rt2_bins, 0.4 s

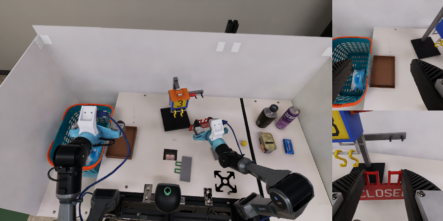R 359 -117 155, 90 33 -30, 32 -94 -7, 57. L 217 288 328, 78 -1 -63, 0 -100 3, 97. Camera -142 44 952, 57 2 -82, 6 -100 1

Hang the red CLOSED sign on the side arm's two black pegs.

0 167 126 134 124 120 117 212 128 128 128 128 128 128 0
